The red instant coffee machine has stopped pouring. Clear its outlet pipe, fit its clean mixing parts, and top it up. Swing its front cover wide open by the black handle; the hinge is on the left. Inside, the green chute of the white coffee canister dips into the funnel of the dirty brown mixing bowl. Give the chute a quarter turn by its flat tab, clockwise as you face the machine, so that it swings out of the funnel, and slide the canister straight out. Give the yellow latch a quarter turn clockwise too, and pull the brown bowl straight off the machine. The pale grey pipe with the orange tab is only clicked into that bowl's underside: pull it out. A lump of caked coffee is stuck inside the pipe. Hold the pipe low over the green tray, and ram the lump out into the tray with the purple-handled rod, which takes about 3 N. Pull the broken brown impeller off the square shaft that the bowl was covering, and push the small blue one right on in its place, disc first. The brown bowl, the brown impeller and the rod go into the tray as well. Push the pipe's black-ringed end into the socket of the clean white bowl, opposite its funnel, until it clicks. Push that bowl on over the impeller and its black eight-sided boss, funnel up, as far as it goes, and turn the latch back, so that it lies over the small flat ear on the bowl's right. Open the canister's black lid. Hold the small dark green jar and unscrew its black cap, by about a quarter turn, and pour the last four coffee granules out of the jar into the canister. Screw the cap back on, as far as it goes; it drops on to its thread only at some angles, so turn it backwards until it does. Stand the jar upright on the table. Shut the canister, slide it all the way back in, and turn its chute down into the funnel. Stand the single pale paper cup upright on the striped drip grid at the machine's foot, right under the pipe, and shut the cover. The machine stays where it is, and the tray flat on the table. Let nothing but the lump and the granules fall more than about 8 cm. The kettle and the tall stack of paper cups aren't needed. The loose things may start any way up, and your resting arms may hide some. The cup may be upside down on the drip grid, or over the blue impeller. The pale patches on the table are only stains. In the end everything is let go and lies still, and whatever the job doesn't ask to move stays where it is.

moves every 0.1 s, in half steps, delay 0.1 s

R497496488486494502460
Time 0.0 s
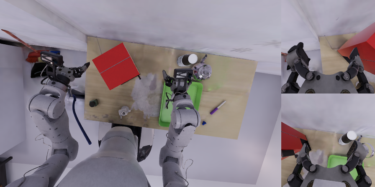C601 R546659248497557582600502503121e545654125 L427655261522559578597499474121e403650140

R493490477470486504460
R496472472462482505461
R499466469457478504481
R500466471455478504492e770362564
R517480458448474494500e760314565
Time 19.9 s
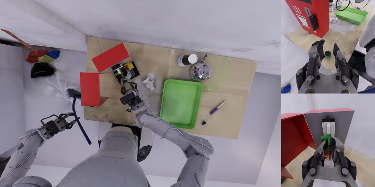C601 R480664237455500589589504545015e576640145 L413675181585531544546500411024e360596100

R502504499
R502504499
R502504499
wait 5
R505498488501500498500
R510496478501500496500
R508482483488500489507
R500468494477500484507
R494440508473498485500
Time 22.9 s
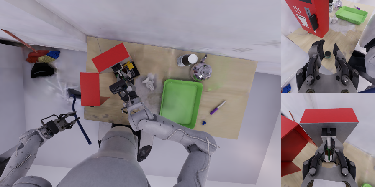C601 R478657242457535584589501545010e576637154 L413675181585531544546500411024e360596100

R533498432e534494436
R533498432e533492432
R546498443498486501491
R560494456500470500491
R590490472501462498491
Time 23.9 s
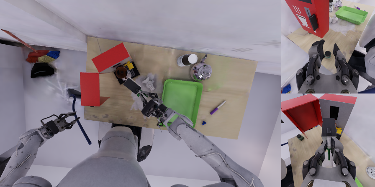C601 R503657217426533559562500578010e603605131 L413675181585531544546500411024e360596100

R515594406496488499491
R513608409496488499491
R512618418496490499491
R507618423496492501491
R505620432498492501491
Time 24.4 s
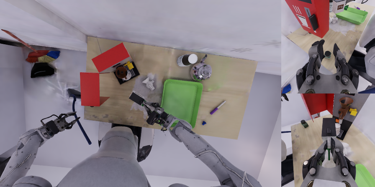C601 R508681197421534551554499584010e602606127 L413675181585531544546500411024e360596100

R504624434498492501491e468572482
R501614446498494501491e463572481
R501602454499496502491
R498576471
R496562485
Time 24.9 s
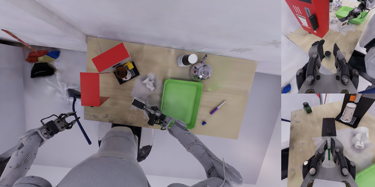C601 R510708183418534546548500587010e596620124 L413675181585531544546500411024e360596100

R493544496
R494536500
R495518504500500500514
R495504504500500500513
R495498504501500502511
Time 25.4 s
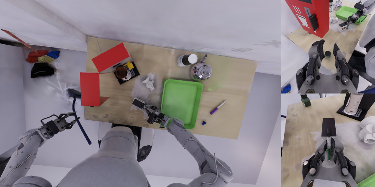C601 R510717181418535545549500587015e591627125 L413675181585531544546500411024e360596100

R495498504
R497498503
R496498501
R496498501
R497498503
R496498501
R496498501
R497498503
R496498501
R496498501
R497498503
R496498501
R496498501
R497498503
R496498501
R496498501
R497498503
R504474499
R509450495
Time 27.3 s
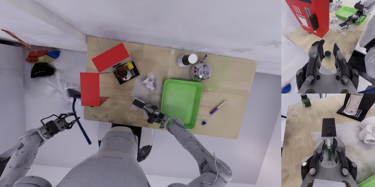C601 R509717181418534545548501587022e592626125 L413675181585531544546500411024e360596100

R512436499505500496500
R512434505509500493500
R500446529520502484500
R491462548531506477500
R478464560538506474500
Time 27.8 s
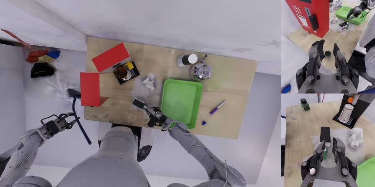C601 R511704185422536550549487586022e597617124 L413675181585531544546500411024e360596100

R475466565542506473500
R473464572544506473500
R471466573544506473500
R471464573544506473500
R469464573542506473500
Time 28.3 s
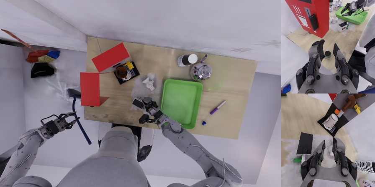C601 R507697201435534568543443570022e595621125 L413675181585531544546500411024e360596100

R469466573542506471500
R471466573544506473500
R473466572544506473500e460548512
R473470572542508471500e456550515
R473470572542508473500
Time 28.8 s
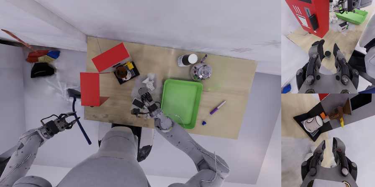C601 R501690219446521582525412539022e588631129 L413675181585531544546500411024e360596100

R472468570544506473500
R476472567538506474500
R478474560535506477500
R482480545527504484500
R486486531518504491500
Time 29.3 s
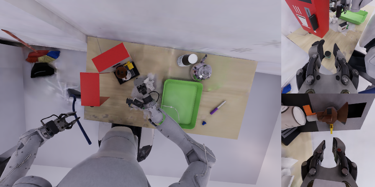C601 R497684235454504589503400506022e578640135 L413675181585531544546500411024e360596100

R492490517509502495500
R494494508
R497496503
R496496501
R498496501
R498498501
R496498501
R496496501
R496496501
R498496501
R498496501
R496496501
R496496501
R486496523
R473496545
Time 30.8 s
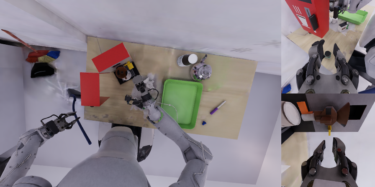C601 R495683238455501589500400501022e575642137 L413675181585531544546500411024e360596100

R468492557
R469490559
R474492549
R478492540
R488494522501500502478
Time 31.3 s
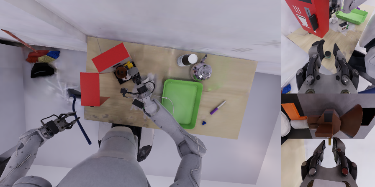C601 R489683249455501589499400500022e568645144 L413675181585531544546500411024e360596100

R495494510501500502478
R499496502501500502489
R499498502500500500492
R499498502500500500492
R499498502500500500492
R499498502494500514492
R499498502485500529492
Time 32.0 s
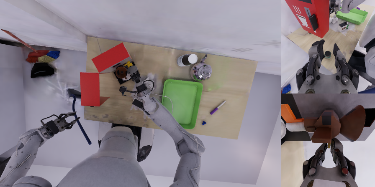C601 R488682251455500589502400501009e567646145 L413675181585531544546500411024e360596100

R499498502481500541492
R499498502478500546492
R499498502476500546492
R499500502476500546492
R499500502476502548492
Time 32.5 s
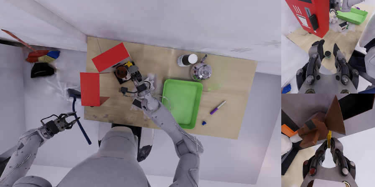C601 R488682251454500589539410520009e566647143 L413675181585531544546500411024e360596100

R499500502476502548492
R498500501474500547492
R498500501474500547492
R498500501476500546492
R498500501476502548492
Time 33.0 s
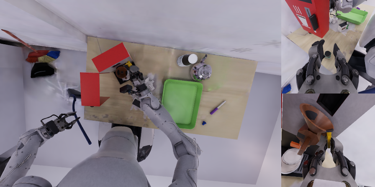C601 R488682251454500589572441537009e563648140 L413675181585531544546500411024e360596100

R499500502474502549492
R498500501474500547492
R498500501476500546492
R498500501478500546492e476510480
R498500501481500535492
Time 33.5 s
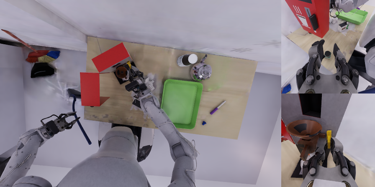C601 R488682251454500589588485546009e560650136 L413675181585531544546500411024e360596100

R498500501486502525492
R496500501493502512514
R496500501497500505512
R498500501499500502510
hold
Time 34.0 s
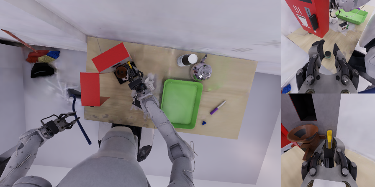C601 R488682251454500589589502546019e558651133 L413675181585531544546500411024e360596100

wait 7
R510500478
R521500457
R531504433501500498500
R534504424
R506508427
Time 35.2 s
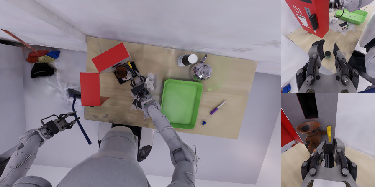C601 R492682242455499589589502545020e561650127 L413675181585531544546500411024e360596100

R478508438499498496500
R449506454
R436508466
R443504498
R459502524
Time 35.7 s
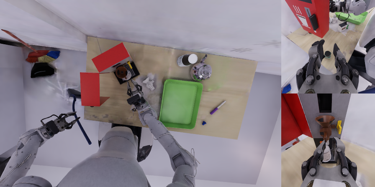C601 R485684231455501589589500545020e561649121 L413675181585531544546500411024e360596100

R475496536
R480494533
R486496516502498499480
R493496506502498499480
R496498501502500499490
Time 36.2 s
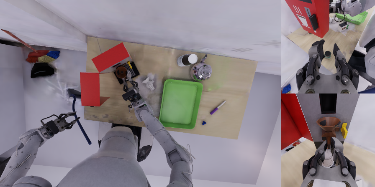C601 R480684237455500589589501545009e556652125 L413675181585531544546500411024e360596100

R496500501500500500493e493502496
R496500501500498500493
R496498501500498500493
R502498491 L526506503498498499500
R507498481 L552510508
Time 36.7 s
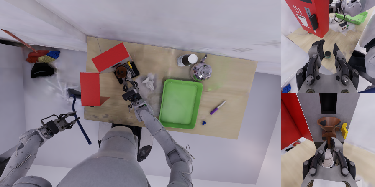C601 R480684237455500589589500545008e556652124 L414675181584531544546500411024e360597100

R515498465 L592512517500496494500e516540498
R520500453 L615516523500494492500
R526500445 L631516521497496488500
R529500442 L632514525499496490500
R533492434497500503493 L632514527499496490500
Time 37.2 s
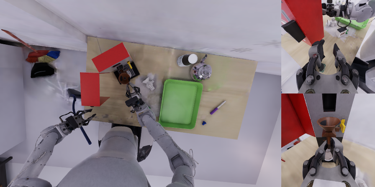C601 R485684226454500589589500546008e562647116 L441681185584529546550495413024e368611100

R536484429491502505493 L632514525499496490500
R540470416484502509493 L630514525499494490500
R543460404477502513493 L627518524499494490500
R539462412479500512493 L614516519498496492500
R530468425482500509493e548434449 L597514518498496494500
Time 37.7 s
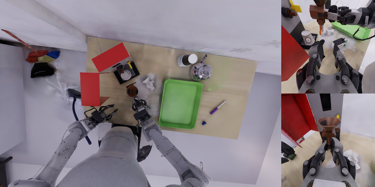C601 R494678208456508590590513542008e573638104 L469686190584524549552491415024e382627101

R524476445487500506493e531450464 L569510516498496494500
R516482460491500505493 L550508508
R509490481 L524504505
R502494493 L509500502
R500496500
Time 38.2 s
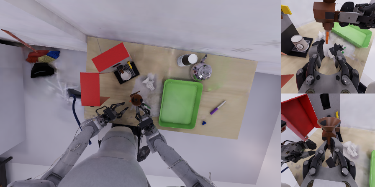C601 R499674198456515589589521540008e580627097 L482687192583522550554489416024e391634103

R500496500
R500496500
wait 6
L512506511501508502500
L523512523501516502500
L532510530501516502500
L535510527501512502500
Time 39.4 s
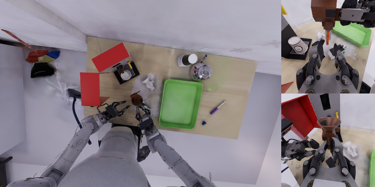C601 R499674198456514589589521541008e580627097 L485689195586524545548489413024e392637107

L535506519
L531506514
L518502505499500498476
L506500500499500498476
L501500498500500500488
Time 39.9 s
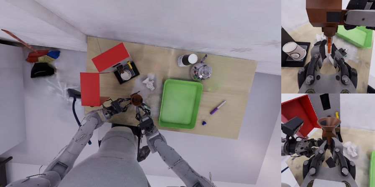C601 R499674198456514589589521541008e580627097 L491691199588524542545490411008e396641113

L501500498500500500493
L500500500500500500493
L500500500500500500493
L497506497499500502493
L496512495497500505493
L494516493495502505493
L491516492495502505493
L492512494497500505493
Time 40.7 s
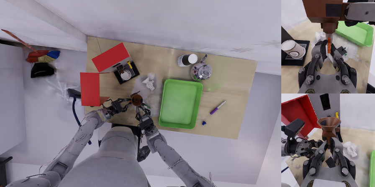C601 R499674198456514589589521541008e580627097 L491693198587527541545489411008e396641113

L494512493497500505493
L496508495
hold
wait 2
R501490502 L495510495
R501482504 L489522491
